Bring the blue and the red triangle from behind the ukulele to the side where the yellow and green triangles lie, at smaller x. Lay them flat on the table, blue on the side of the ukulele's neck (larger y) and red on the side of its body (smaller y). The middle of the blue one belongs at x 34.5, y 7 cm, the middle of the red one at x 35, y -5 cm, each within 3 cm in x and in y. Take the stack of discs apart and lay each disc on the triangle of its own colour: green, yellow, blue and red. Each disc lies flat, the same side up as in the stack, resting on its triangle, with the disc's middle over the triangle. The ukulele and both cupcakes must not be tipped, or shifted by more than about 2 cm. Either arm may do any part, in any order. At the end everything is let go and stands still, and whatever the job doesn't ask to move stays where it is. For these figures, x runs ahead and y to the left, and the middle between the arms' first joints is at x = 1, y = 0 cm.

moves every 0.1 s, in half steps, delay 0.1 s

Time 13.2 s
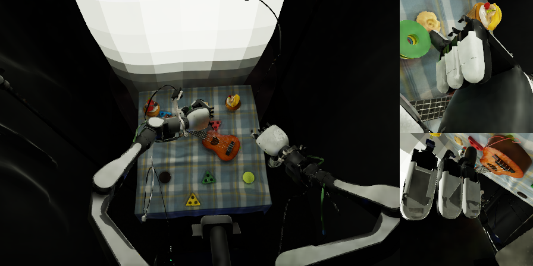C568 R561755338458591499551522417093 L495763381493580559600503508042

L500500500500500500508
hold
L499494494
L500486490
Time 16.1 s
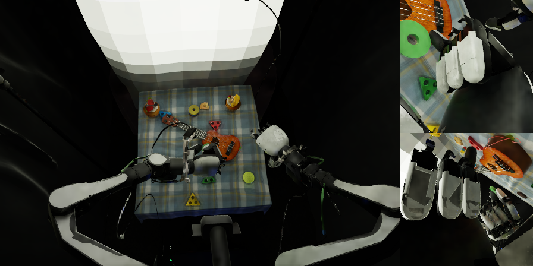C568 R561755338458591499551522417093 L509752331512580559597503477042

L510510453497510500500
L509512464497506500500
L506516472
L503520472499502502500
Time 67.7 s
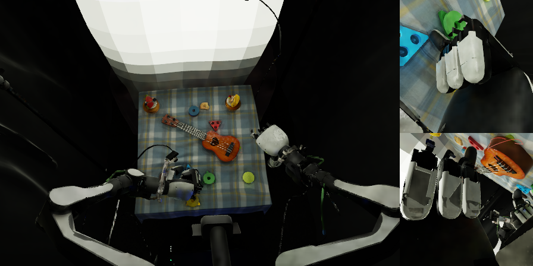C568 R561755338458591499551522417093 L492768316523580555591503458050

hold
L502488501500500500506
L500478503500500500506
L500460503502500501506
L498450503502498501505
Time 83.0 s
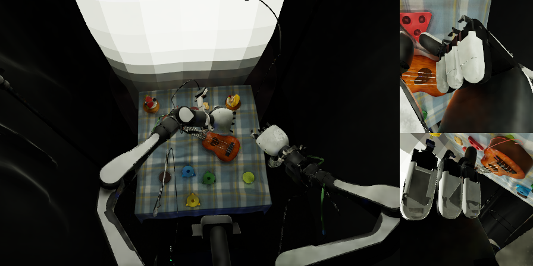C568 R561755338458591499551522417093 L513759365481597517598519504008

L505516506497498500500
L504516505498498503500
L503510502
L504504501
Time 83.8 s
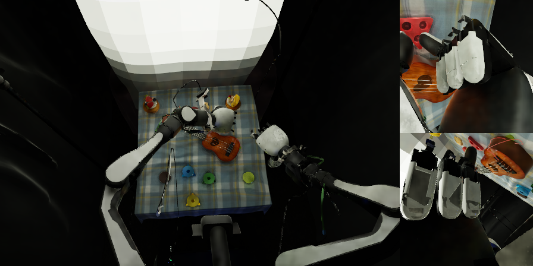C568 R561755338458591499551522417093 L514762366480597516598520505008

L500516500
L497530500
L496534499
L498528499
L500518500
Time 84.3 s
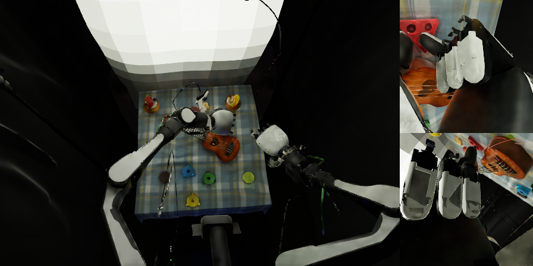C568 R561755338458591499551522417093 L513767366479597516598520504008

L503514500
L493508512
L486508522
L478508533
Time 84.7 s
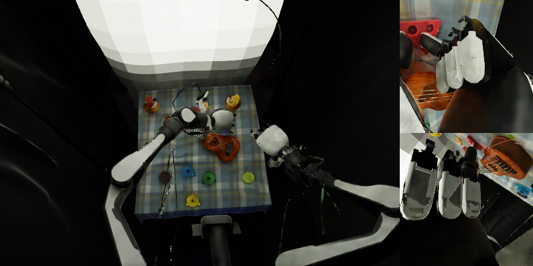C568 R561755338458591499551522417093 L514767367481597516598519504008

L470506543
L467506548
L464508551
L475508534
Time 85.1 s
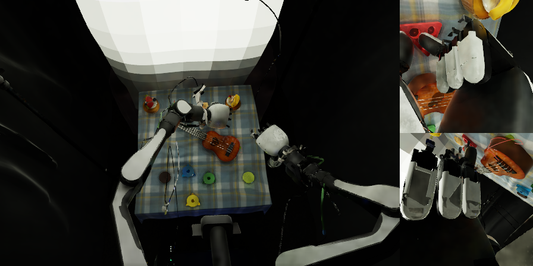C568 R561755338458591499551522417093 L510768375481597516598518503008

L488506513
L497502500
L501490498
L501478498
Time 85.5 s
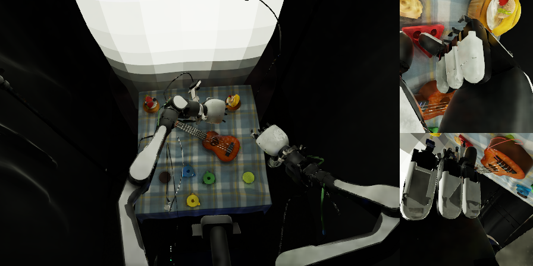C568 R561755338458591499551522417093 L507768378479597516598520506008

L508476496515500494523
L514476495530498487523
L508486489532498487537
L498500486527498490532
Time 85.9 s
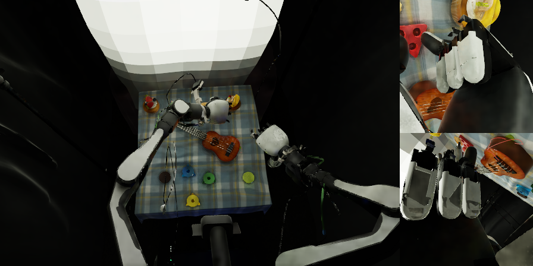C568 R561755338458591499551522417093 L512763378486594532599512507024

L495504486518496493523
L498506489518496493527
L504506491520498493522
L507512488518498493516
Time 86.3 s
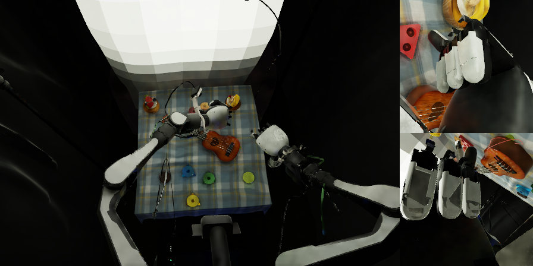C568 R561755338458591499551522417093 L513763377491588546599505510050

L504512488511498496510
L499510492503500500507
L497504498500500500506
L497500500500498500505
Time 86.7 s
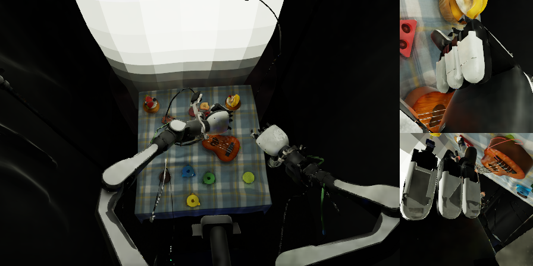C568 R561755338458591499551522417093 L513764375493586550599502510055

L497500500500498500505
L497498500500500500505
L497500500500500500505
hold
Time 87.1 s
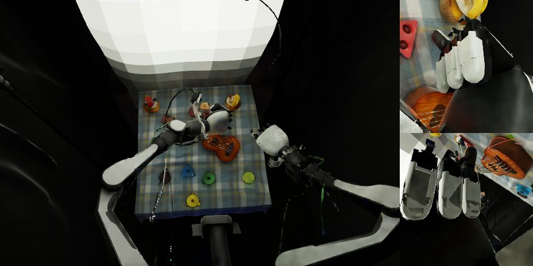C568 R561755338458591499551522417093 L513764375492586550599502511057

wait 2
L494506505
L489512512
L490520513
L496522512
L513516512
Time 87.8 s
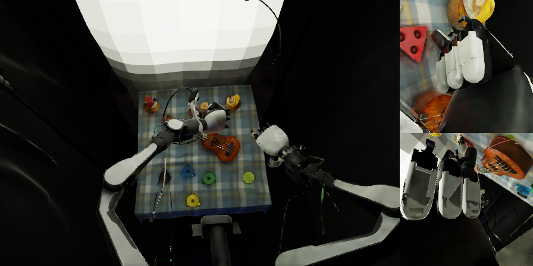C568 R561755338458591499551522417093 L510767378492586550599503512057

L528508516
L536502522
L536500522
L528500513
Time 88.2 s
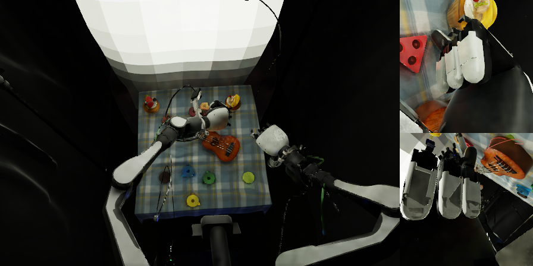C568 R561755338458591499551522417093 L514768381492586550599503512057

L516496499503498500500
L506492489504496501500
L504484475512488501500
L502478467516482502500
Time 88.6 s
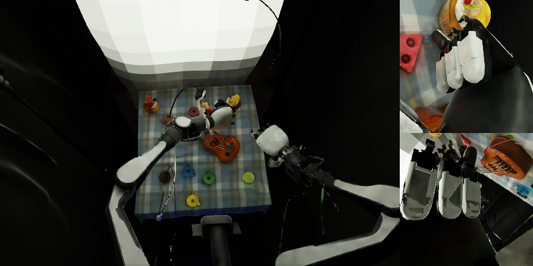C568 R561755338458591499551522417093 L517766381490583554599502516057

L499490472508488503500
L499502482
L496502495
L494500501
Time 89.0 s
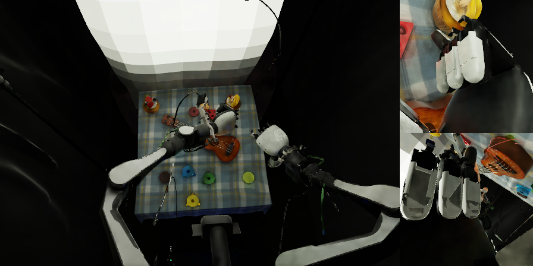C568 R561755338458591499551522417093 L517765377486581557598502521057

L496498502
hold
hold
L494506511497488498496
L489512522494478498500
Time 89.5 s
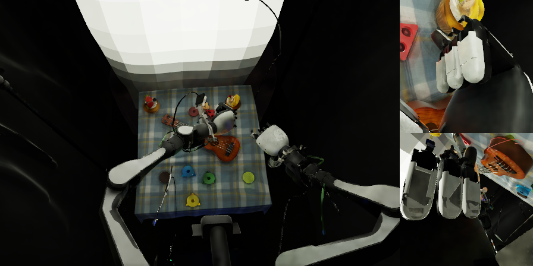C568 R561755338458591499551522417093 L516765378485582555597502524057

L487512520494480501500
L498512513497490500500
L502512507
L505512504
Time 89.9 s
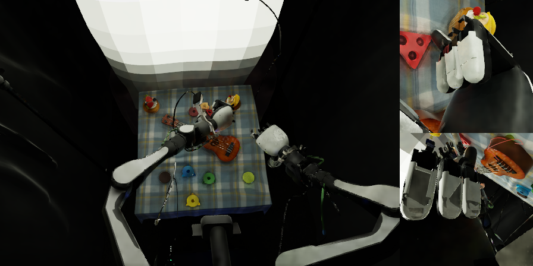C568 R561755338458591499551522417093 L514767381480583551594503533057

L504512501
L503508500500502500495
L503504500500502500495
L501504498498500499495
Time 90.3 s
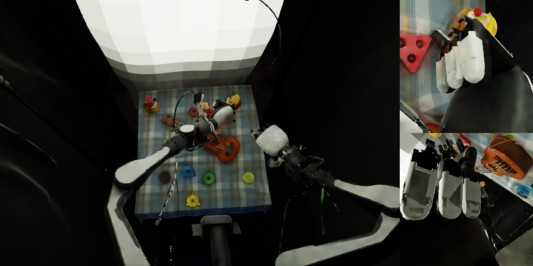C568 R561755338458591499551522417093 L514768382480583552595503532054

L501504498498500499495
L501504498500500500495
L501504498500500500495
L501504498500500500495
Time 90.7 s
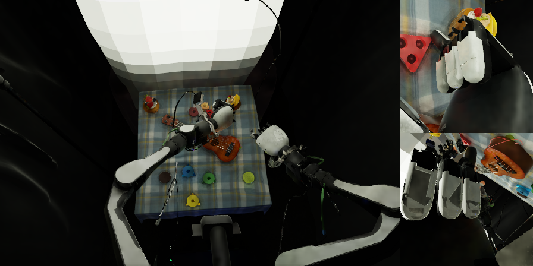C568 R561755338458591499551522417093 L514768382480583552595502532050

L501504498498500499495
L501504498498500499495
L501502498500500500495
L501502498500500500495
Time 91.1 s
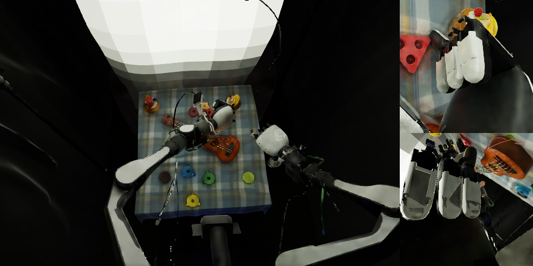C568 R561755338458591499551522417093 L514768382480583552595502532046

L502502497499500502495
L501502498500500500508
hold
L504500495498514499500
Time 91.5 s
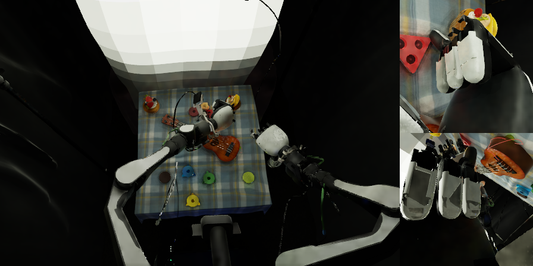C568 R561755338458591499551522417093 L514768382480583552595502533046

L504498491497526500500
L502496491498534499500
L499496492500536500500
L497498498500536500500
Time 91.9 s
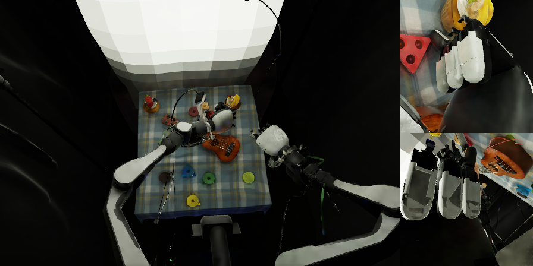C568 R561755338458591499551522417093 L517768379492583555599503510046

L493500502500536500500
L494498505501520498500
L498498506
L504500501
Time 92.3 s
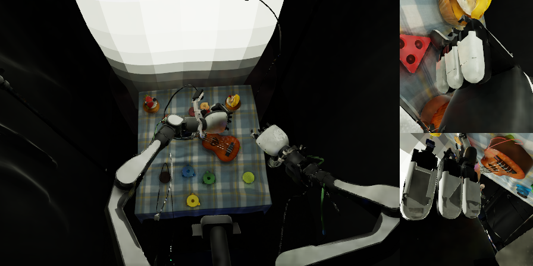C568 R561755338458591499551522417093 L514768380500583555600503496046

L508500496
L504500498
hold
hold
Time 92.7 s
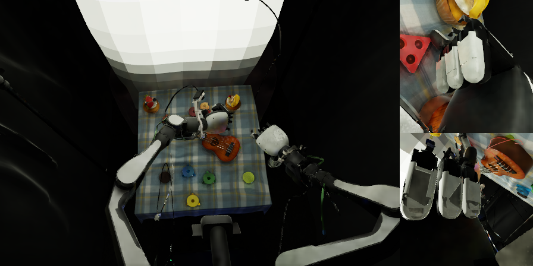C568 R561755338458591499551522417093 L515768379501583555600503495046

L502500501500500500515
L502500501500500500515
L500500500500500500510
L500500500500500500507
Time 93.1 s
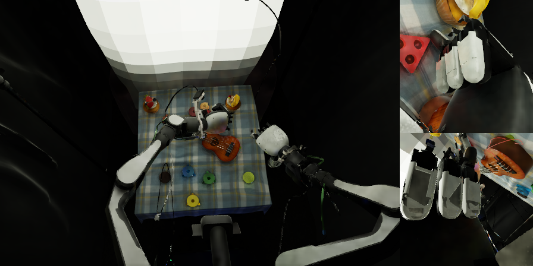C568 R561755338458591499551522417093 L515768379501583555600503495051

L500500500500500500506
L500500500500500500505
L501500498500500500505
L501498496503486500505
L502496494504472501505
L504498485504468501505
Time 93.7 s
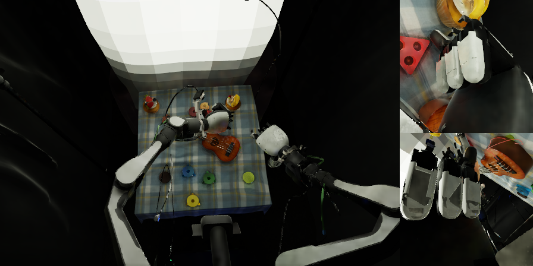C568 R561755338458591499551522417093 L516768380497582557600502502052

L503498482504468501500
L501502486502480501500
L501504488499494502500
L499502494
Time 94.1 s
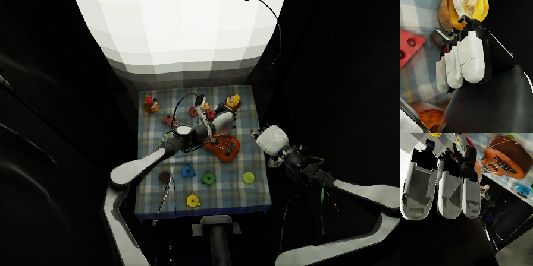C568 R561755338458591499551522417093 L517767377488581557598502519052

L496502499
hold
hold
hold
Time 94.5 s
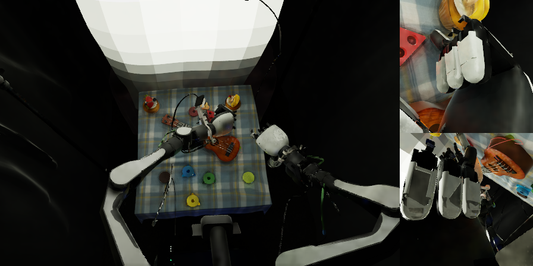C568 R561755338458591499551522417093 L516767377487581557598502519052

hold
L494502501
L490506500500498500500
L492508501500498500496
L496512499
L500508500500500500495
L500506500499500502495
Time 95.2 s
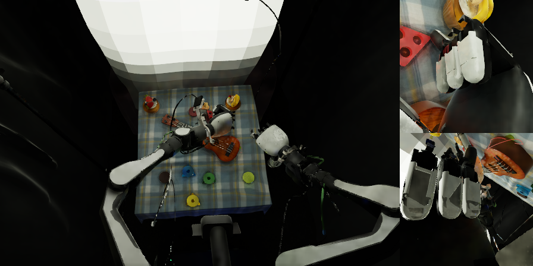C568 R561755338458591499551522417093 L515768378487580558598502520052

L498506499499500502495
L501504498500498500495
L501504498500498500495
L501506498499500502495
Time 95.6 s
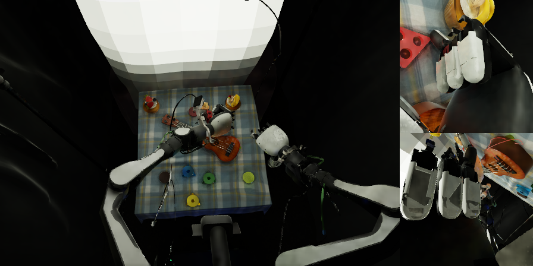C568 R561755338458591499551522417093 L515768378486580558598502521047

L501504498499500502495
L502504497498500499495
L505502496498500499495
L504504498498500499495
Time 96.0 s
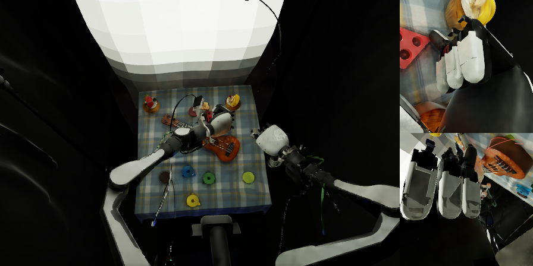C568 R561755338458591499551522417093 L514769378486580558598502521044

L502504497498500499495
L504494495498502499508
L505484496
L503486500
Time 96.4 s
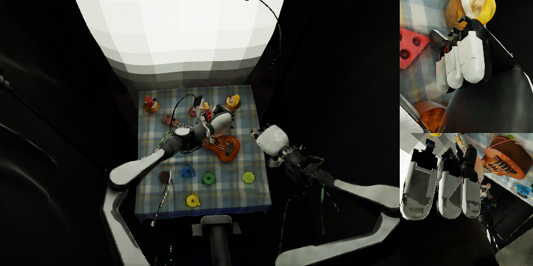C568 R561755338458591499551522417093 L515769378486581557598503520044

L503492500
L502494501
L502494501
L502496501
L502496501
L502496501
L502496501
L502496501
L503496502
L503496502
L503496502
L503496500
L502488494502506501500
L500480490500512500500
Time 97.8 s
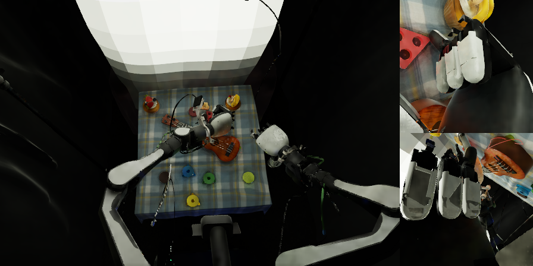C568 R561755338458591499551522417093 L515768377486581557598503519044

L500474487500514500500
L496472489501514498500
L498480493501508498500
L497490498
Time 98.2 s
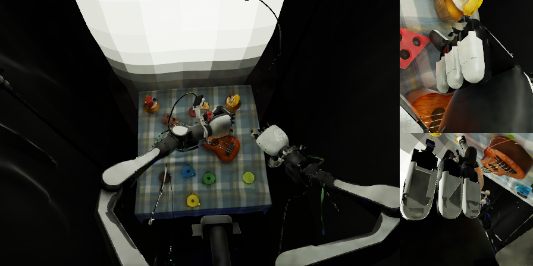C568 R561755338458591499551522417093 L515764374492581558599503510044

L500496500
hold
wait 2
L503482480500510500500
L503466460500518500500
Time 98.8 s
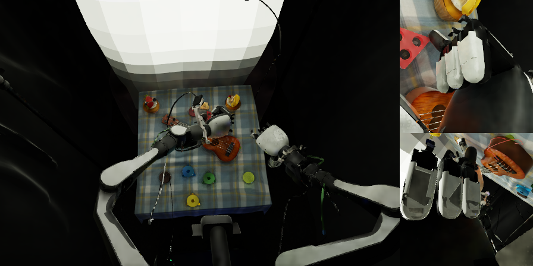C568 R561755338458591499551522417093 L515763374492581558600503509044

L502462441501524498500
L498466433501524498500
L496480449500516500500
L495490456500522500500
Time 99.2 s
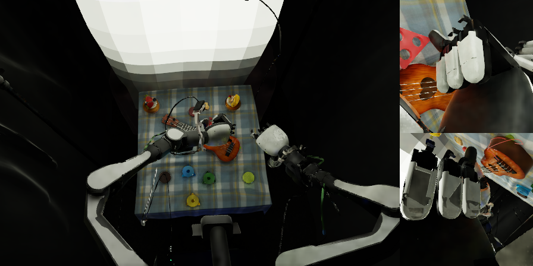C568 R561755338458591499551522417093 L516757362502581559600503493044

L496494459500532500500
L498496443498536499500
L499498432498534499500
L496502442500524500500
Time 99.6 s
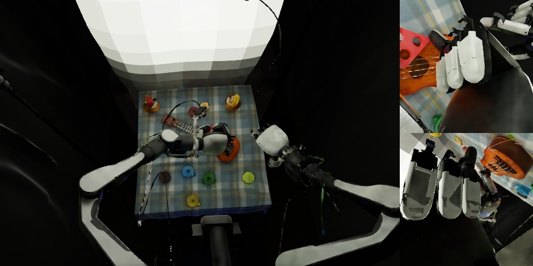C568 R561755338458591499551522417093 L517756352515581557596503471044

L500504437499528502500
L502502431499534502500
L499500452498524499500
L503502450498524499500
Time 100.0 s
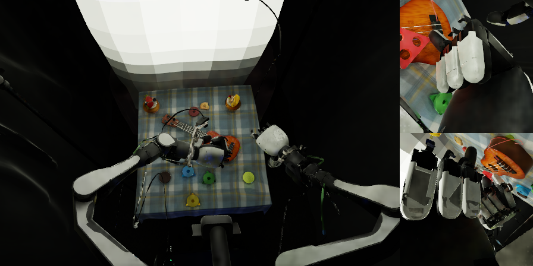C568 R561755338458591499551522417093 L518756340526581553588503453044

L506502439500530500500
L512504424499532502500
L516506429497526500500
L516504439498520499500
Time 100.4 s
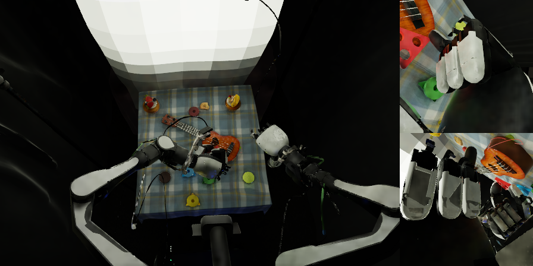C568 R561755338458591499551522417093 L520757329535581548578503438044

L510504457498514499500
L508504466499514502500
L506504472499512502500
L508502473500512500500
